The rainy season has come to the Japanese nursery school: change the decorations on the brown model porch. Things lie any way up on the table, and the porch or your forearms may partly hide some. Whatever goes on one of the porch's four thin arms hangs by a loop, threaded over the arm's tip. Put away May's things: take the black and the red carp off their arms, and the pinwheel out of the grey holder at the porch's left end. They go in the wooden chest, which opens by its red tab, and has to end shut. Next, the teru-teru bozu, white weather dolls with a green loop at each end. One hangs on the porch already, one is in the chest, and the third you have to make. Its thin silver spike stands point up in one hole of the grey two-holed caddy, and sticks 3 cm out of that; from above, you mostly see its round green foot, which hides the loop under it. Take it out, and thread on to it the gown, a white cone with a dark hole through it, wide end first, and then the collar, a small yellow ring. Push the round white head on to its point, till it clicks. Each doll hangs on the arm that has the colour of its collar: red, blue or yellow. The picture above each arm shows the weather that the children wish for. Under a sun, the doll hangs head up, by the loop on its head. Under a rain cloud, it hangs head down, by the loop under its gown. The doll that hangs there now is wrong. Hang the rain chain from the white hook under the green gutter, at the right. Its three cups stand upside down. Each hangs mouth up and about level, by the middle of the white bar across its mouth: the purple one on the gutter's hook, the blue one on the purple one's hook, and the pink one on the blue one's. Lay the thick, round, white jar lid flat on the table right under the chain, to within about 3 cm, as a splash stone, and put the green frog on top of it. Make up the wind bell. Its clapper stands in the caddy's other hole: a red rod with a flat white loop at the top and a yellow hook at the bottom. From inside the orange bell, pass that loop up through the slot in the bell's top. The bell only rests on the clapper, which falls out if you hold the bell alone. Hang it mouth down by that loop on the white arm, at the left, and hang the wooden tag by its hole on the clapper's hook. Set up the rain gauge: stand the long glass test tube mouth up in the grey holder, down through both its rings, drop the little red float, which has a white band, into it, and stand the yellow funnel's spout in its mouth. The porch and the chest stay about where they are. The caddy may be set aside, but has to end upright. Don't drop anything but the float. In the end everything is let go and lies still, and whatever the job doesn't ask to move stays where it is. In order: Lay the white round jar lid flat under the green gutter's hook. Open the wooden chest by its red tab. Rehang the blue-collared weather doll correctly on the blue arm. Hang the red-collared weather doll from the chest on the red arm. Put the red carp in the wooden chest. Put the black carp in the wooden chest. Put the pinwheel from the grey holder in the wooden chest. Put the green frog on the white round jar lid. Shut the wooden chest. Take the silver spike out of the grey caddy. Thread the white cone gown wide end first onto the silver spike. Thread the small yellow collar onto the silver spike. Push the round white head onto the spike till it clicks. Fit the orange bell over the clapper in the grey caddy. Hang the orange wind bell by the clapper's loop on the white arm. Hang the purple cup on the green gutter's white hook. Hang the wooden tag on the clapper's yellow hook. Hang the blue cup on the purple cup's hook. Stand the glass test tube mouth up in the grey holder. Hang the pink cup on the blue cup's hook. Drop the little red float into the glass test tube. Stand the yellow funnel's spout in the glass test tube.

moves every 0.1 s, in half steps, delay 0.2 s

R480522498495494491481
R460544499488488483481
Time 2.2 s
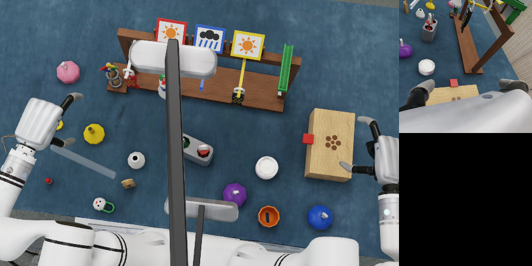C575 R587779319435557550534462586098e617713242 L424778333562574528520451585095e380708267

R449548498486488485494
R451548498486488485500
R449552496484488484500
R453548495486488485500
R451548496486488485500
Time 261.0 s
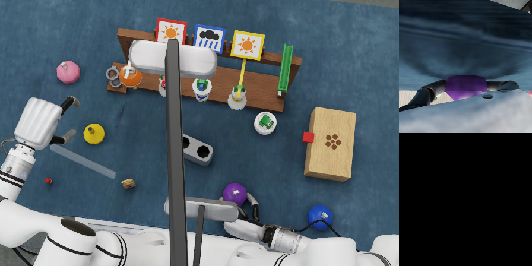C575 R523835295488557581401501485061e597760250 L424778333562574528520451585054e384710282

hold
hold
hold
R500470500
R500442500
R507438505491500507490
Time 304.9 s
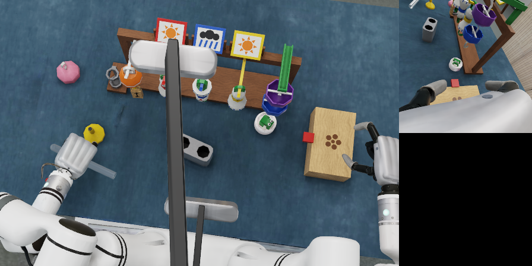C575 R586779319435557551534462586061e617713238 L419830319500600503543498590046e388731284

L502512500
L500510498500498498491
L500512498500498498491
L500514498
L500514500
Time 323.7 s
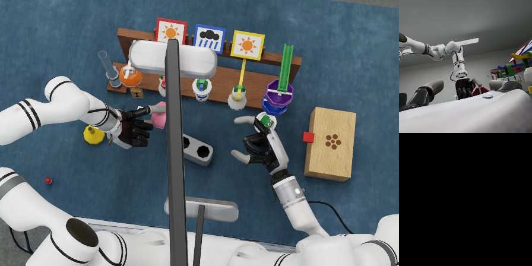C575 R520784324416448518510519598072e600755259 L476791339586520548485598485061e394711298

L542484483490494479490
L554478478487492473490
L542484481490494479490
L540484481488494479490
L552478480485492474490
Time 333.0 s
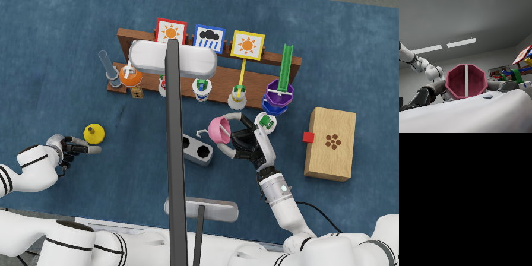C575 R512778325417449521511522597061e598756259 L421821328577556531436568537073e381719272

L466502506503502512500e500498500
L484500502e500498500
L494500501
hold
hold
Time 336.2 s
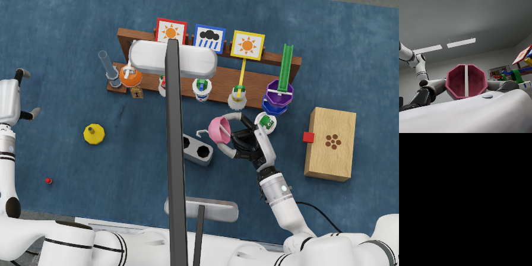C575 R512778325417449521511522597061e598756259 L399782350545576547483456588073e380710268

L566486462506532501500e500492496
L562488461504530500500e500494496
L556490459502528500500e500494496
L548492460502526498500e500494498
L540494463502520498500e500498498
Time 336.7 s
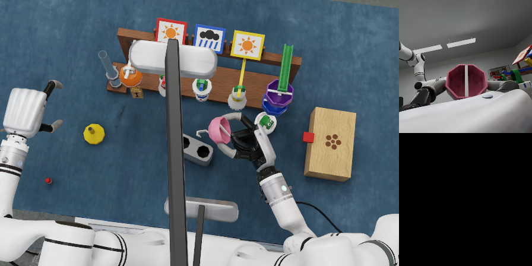C575 R512778325417449521511522597061e598756259 L417779340556575535509452587073e380709267

L531496470502516500500e500498498
L524494479500512498500e500498498
L513496488500506498500e500498500
L506498495e500500500
hold
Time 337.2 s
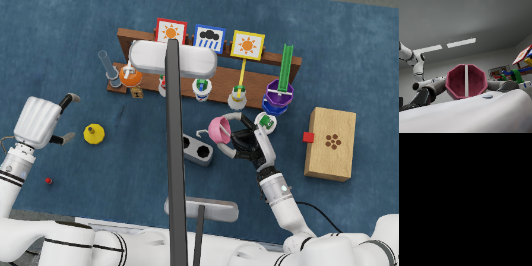C575 R512778325417449521511522597061e599755259 L424778333562574528520452585073e380708266

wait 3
R517520504496500484490
R533540508492500469490
R545550507492502465490
R544548501492500465490
R546550497490500465490
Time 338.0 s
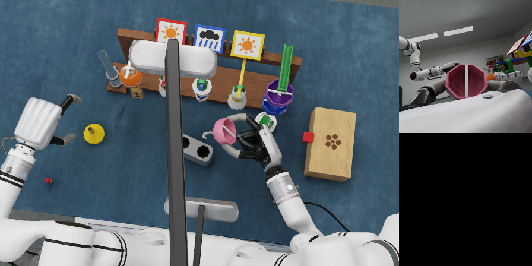C575 R517785326409466523516523596061e603751259 L424778333562574528520451585074e380708266

R548550496490500465490
R548550500490500465490
R549548506490500465490
R546542515490498465490
R543538521492498467490
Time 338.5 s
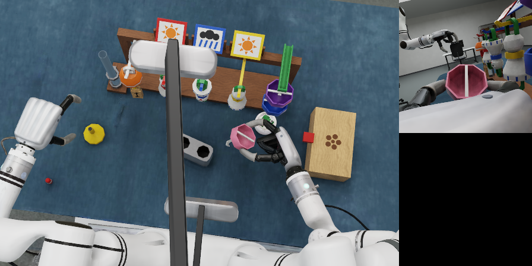C575 R529798326403500524523524594061e608741261 L424778333562574528520451585074e380708266

R539530526494498468490
R535524524493498473490
R527514521496500480490
R522510518496500484490
R518508516496500486490
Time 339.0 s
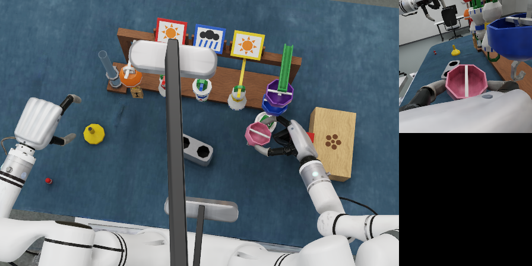C575 R539806331406527521528523593061e610733267 L424778333562574528520451585074e380708266

R516504514499500488490
R511504511499500492490
R511504511499500494490
R511504511499498492490
R513504511499498492490
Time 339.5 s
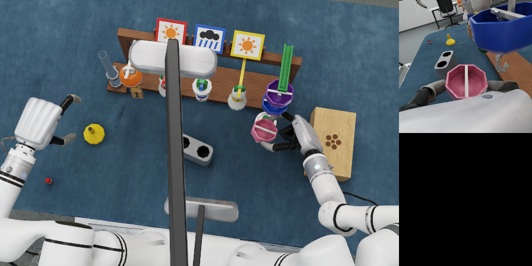C575 R542808334409536520530522593061e609730271 L424778333562574528520451585074e380708266

R513504511499500492490
R509502507
R502498504
hold
hold
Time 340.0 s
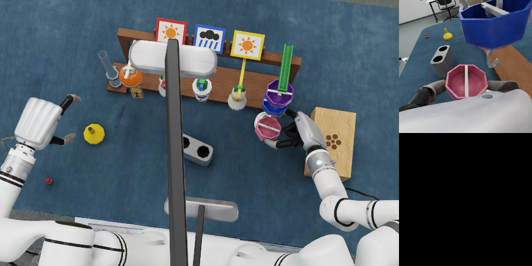C575 R544809335411541519530521593061e609728274 L424778333562574528520451585074e380708266

R503496522
R507496540
R510494549
R511496547502500500490
R509496547
R509498545
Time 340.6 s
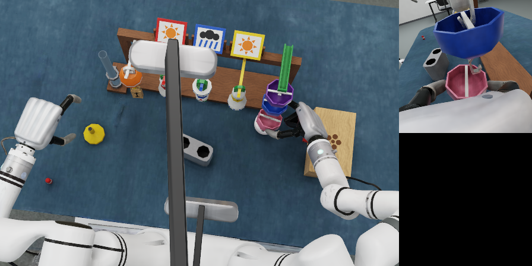C575 R546808344411540520530521593061e607726277 L424778333562574528520451585074e380708266

R505484528
R503474510
R500470502
R500470502
R499482494
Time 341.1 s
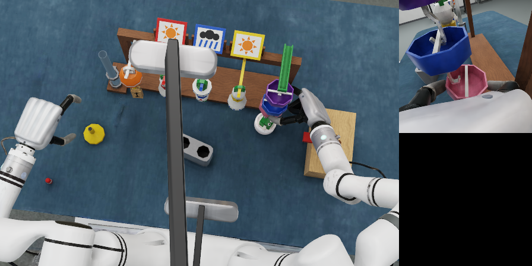C575 R547804350411541520530521593061e607722279 L424778333562574528520451585074e380708266

R498492486
R498500480
R500502482
R501502488
R499508494
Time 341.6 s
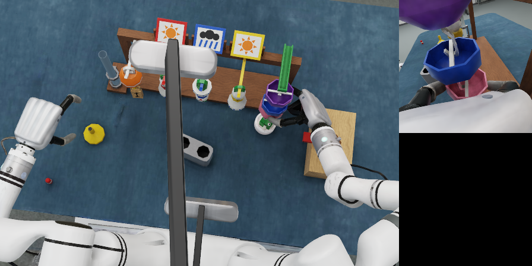C575 R546802347411540520530520593061e607720278 L424778333562574528520451585074e380708266

R502514496
R502516498
R502512498
R500508498
R502504498
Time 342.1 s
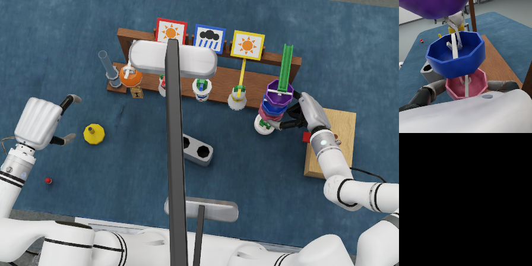C575 R546803346411540520530520593061e608721278 L424778333562574528520451585074e380708266

hold
hold
hold
R502502500500502500525
R500502500502502500525
R500502498500500500515
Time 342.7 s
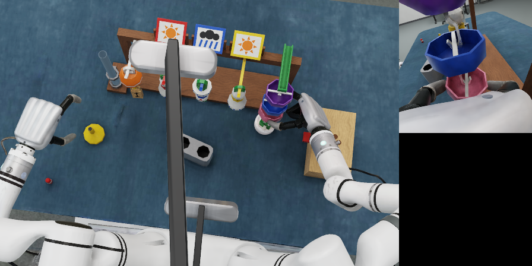C575 R546804346411541520530520593061e608722278 L424778333562574528520451585074e380708266

R498502498500500500506
hold
hold
hold
hold
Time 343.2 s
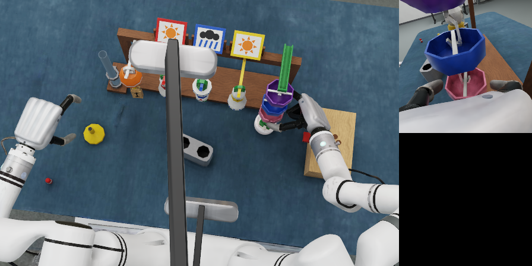C575 R546804346411541521531520593074e608722277 L424778333562574528520451585074e380709266

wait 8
R520490496 L484522486494494497460
R539482491 L467544474487488491460
R551478490 L458556469483486492483
R546474483507500493481 L458556469485486492500
R546470479513500488481 L460556468485486490500
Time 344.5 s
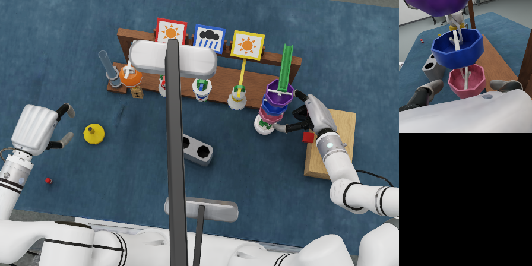C575 R552802344411540521531520593074e610719273 L419785329564572526512457589036e379712264

R547470474513502488492 L460556468485486492500
R549472470515502486500 L460554468485486492500
R545472469518502484500 L458556467483484492500
R542472467518502484500 L458556467483484492500
R542470467518504484500 L460554466485486492500
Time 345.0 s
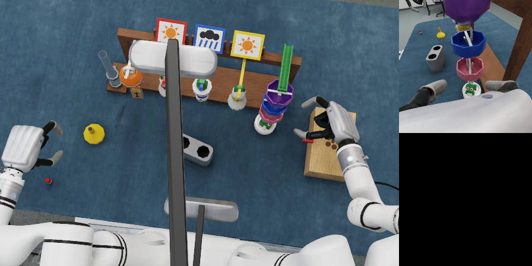C575 R564795337416547528534504594061e615715263 L410798321567570525497469595036e379719259

R544470467518504484500 L460556466485486492500
R542470467518502484500 L460556466483486492500
R542470467518502484500 L460556466483486492500
R542470467518504484500 L460556466485486492500
R541474469516504484500 L464552468485486494500
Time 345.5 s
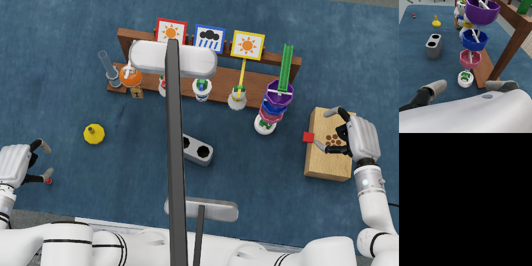C575 R574787328424553538535484592061e617714251 L400812313570567524483483597036e380726256

R526482481511502489500 L475532479490490497500
R522486485509500491500 L480526484493492495500
R522486483509500491500 L480526484493492495500
R522488483509502491500 L480528482492494497500
R517488488507502493500 L482522486494494497500
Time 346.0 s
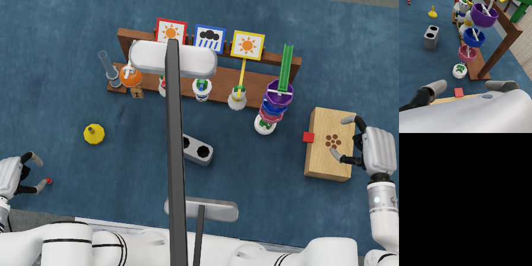C575 R582782323431556546535471589060e617713244 L394821308572565524474493596036e381731254

R513492490506500495500 L486518487496496498500
R511494491504500496500 L489514489496496498500
R509494493504500496500 L491512491
R509494493 L491512491496496498500
R509494493504500496500 L491512491496496498500
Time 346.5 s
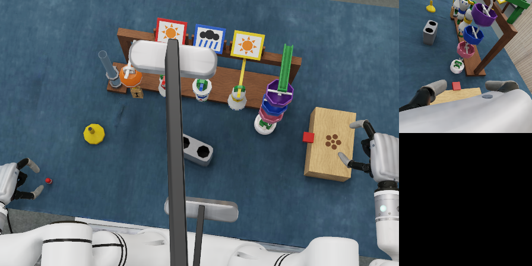C575 R585780320434556549534465587060e617713241 L391825305572565524470497595036e382733253

R509494493504500496500 L489510491496496498500
R506496495 L491508493
R504500498 L496504496
hold
hold
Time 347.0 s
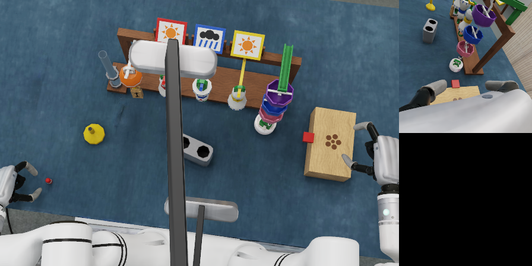C575 R586779319434556550534463586060e617713240 L389827304573564524469499595036e382734252

L496502498
L496502498
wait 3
L510510503
L519518506500502500500
L523518507
L517514510
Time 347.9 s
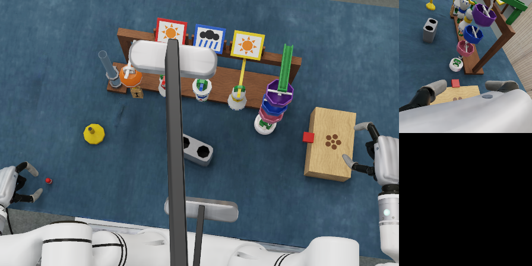C575 R587779319434557550534463586060e617713240 L391829304573564524468500595036e383735252

L513510509500502500500
L509506507
L507506507500502500491
L509506507500502500491
L511506507
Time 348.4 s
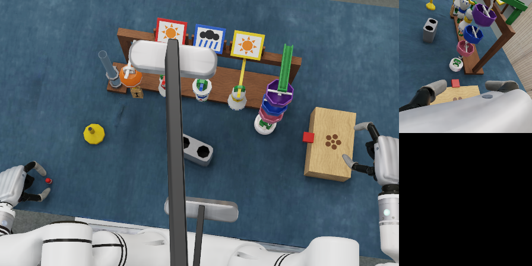C575 R587779319434557550534463586060e617713240 L394832305573564523469501595032e384738253

L511508507
L511506507
L505502506
L500500504
L500500504502500500474
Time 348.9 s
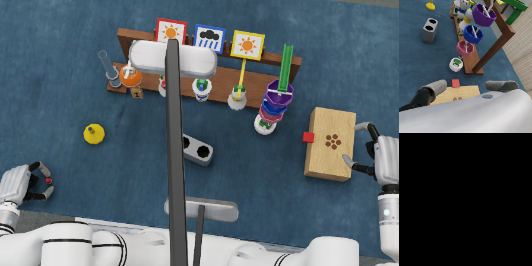C575 R587779319434557550534463586060e617713240 L396833306573564523470501595028e384739253

L500498504502500500474
L500498502502500500493
L500498502500500500493
L500500500500500500493
hold
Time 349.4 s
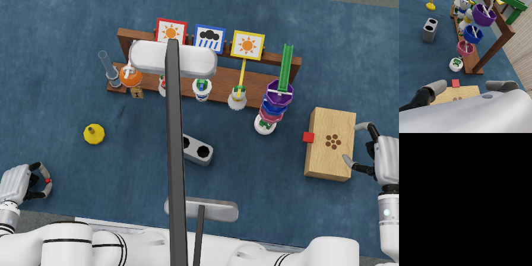C575 R587779319434557550534463586060e617713240 L396833306573564523470500595011e384740253

hold
hold
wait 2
L502472500
L500442500
L504430518500502502493
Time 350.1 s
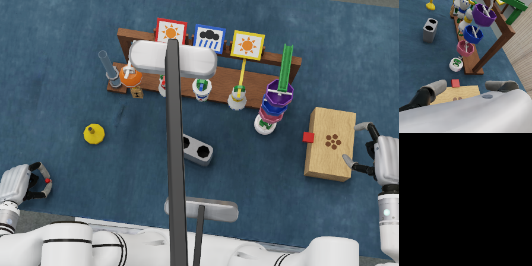C575 R587779319434557550534463586060e617713240 L397832306573564523470500595011e383737254

L516432534500506500493
L531434559502510498493
L539438574500512502493
L543436580500514500493
L541434578502514500493
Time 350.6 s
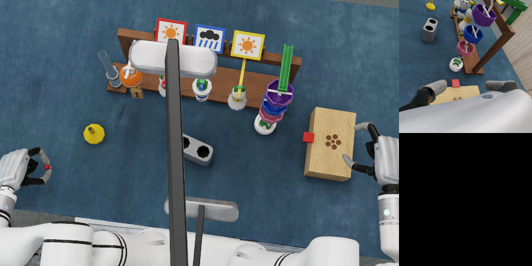C575 R587779319434557550534463586060e617713240 L402815317574564519476500597011e380721261

L539436580502514500493
L543438580500514500493
L546442581500514502493
L548444581500514500493
L545438579500514500493
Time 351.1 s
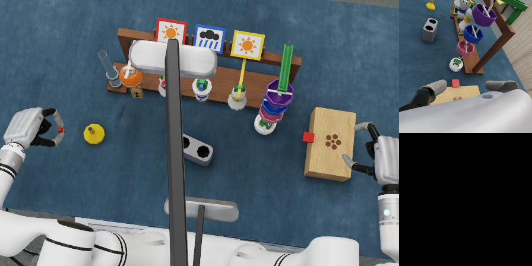C575 R587779319434557550534463586060e617713240 L414799337576564509488499599011e382705274

L541434578502514502493
L539432578502514502493
L537430576502514502493
L534444569502514502493
L533464559502512504493
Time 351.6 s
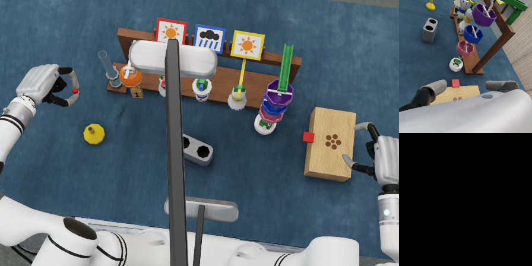C575 R587779319434557550534463586060e617713240 L425782357578562501500499600011e388693284

L530476551500510504493
L520482534500506502493
L517492526500506502493
L521498526
L521498526500504502493
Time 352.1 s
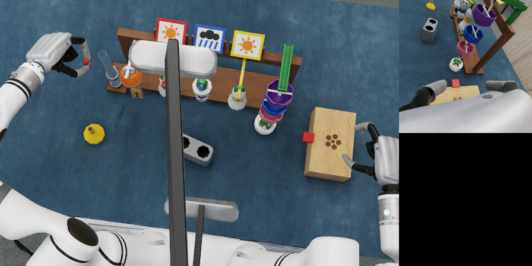C575 R587779319434557550534463586060e617713240 L432775368578563495507499600011e393690289

L517498522500504500493
L512498519
L512500515500504502493
L509500511
L509500511
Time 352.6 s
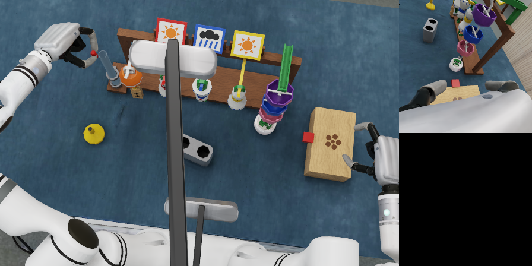C575 R587779319434557550534463586060e617713240 L436775374577563493510499599011e395691293

L507500509
L509498511500502500493
L507498509
L502500504
hold
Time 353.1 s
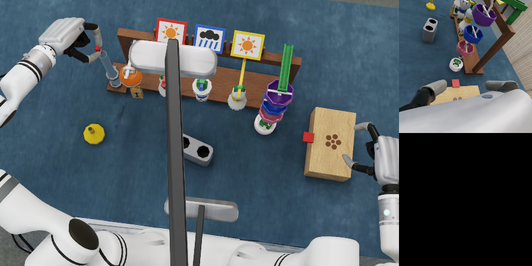C575 R587779319434557550534463586060e617713240 L438774376577563492512499599011e396692294

hold
hold
L502512502498500500493
L502520502496502498493
L502520500
L500514500
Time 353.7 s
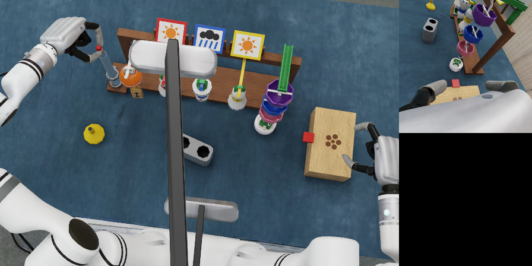C575 R587779319434557550534463586060e617713240 L438777376578562490512500599011e396693295

L502512500
L498512502
L498512502
L498512500
L498510500
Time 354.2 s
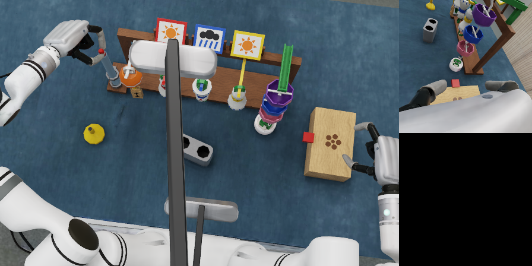C575 R587779319434557550534463586060e617713240 L439780376577563490513501599011e396695297

L498504500
hold
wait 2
L498500500498498500520
L498500500498498500520
L500498502500500500511
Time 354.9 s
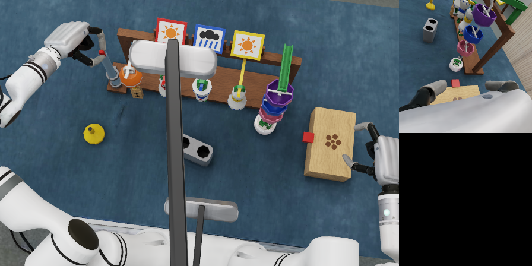C575 R587779319434557550534463586060e617713240 L439782376577562490512501599012e396697297

hold
hold
hold
hold
hold
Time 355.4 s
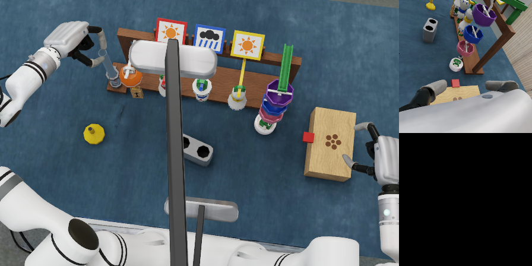C575 R587779319434557550534463586060e617713240 L439781377578562490512501599021e396696297

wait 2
L472480503
L444460506
L443486498512502519540
L464524484522504532540
L483540474519500526536
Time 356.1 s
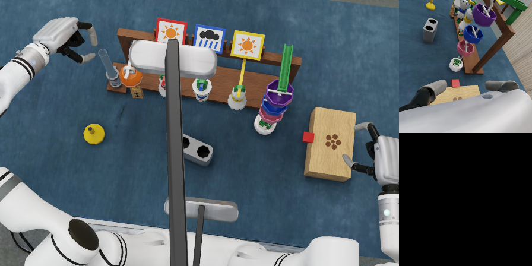C575 R587779319434557550534463586060e617713240 L430777377573568491514498599041e395695295

L485542474519500526522
L489544471519500524511
L487542471519500524500
L486542469519502526500
L488540469517502528500
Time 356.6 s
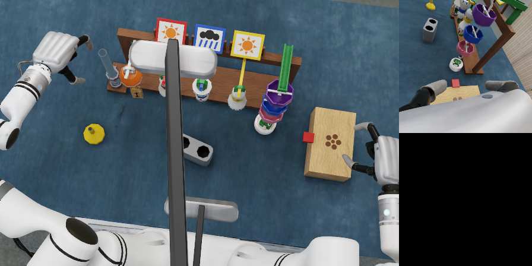C575 R587779319434557550534463586060e617713240 L425789370550586505520483597073e390700290

L492540467515502528500
L498540464515502528500
L506540461515504528500
L512540460514504531500
L518536460514504531500
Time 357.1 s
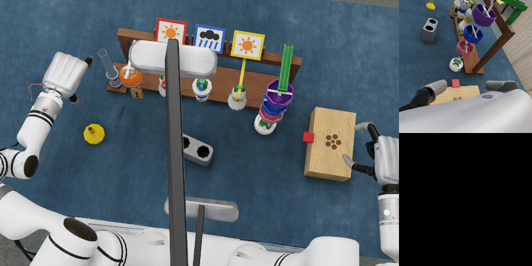C575 R587779319434557550534463586060e617713240 L424799362522596518531475592074e388711289

L521534459514504531500
L521534457512504531500
L521532457512504531500
L519530458510502531500
L518528460510502531500
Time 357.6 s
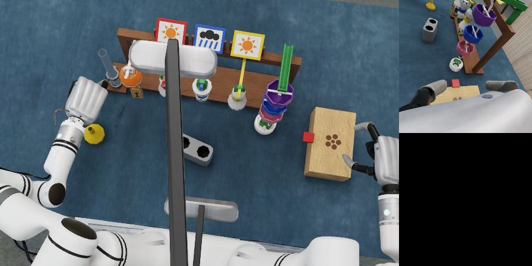C575 R587779319434557550534463586060e617713240 L428808352492595531545476586074e390727289

L510526461512502531500
L504526461512504533500
L500528464510502535500
L498530468512502535500
L497534470512502533500
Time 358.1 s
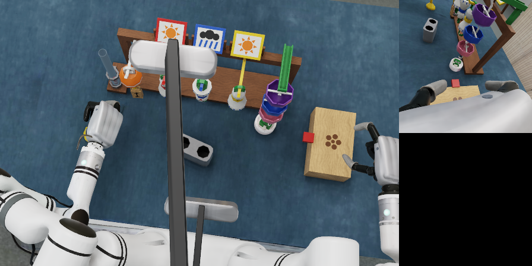C575 R587779319434557550534463586060e617713240 L430814343464584541555484582074e396744286

L495538470510502535500
L499540476510502533500
L502538480509502527500
L500530484507502523500
L499524488506502517500
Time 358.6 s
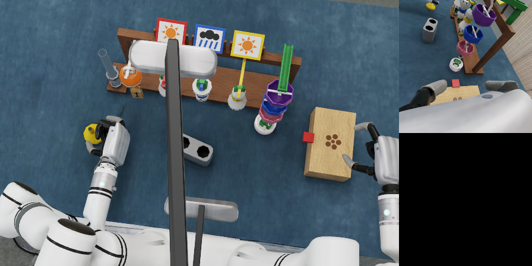C575 R587779319434557550534463586060e617713240 L430824337443565550561493579074e404758280

L501520492506500513500
L501516492503500512500
L501514492503500510500
L497514494503500510500
L499512494501500510500
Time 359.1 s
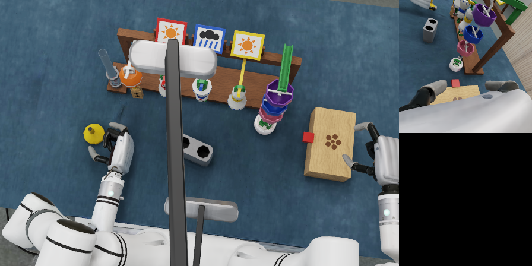C575 R587779319434557550534463586060e617713240 L431828335436555553562497578074e410765275

L499512494501500510500
L499512494501500506500
L498506496
L498502498e499502488
Le497502488
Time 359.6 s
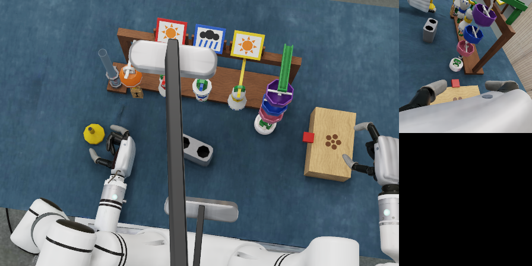C575 R587779319434557550534463586060e617713240 L431831334433550555563500577074e413767273

L496500498
L494500499
L496500498
hold
hold
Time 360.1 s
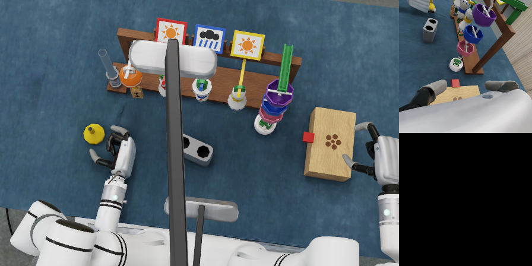C575 R587779319434557550534463586060e617713240 L431831334433550554563500578074e413768272

hold
hold
L489508509
L482514516
L480512516
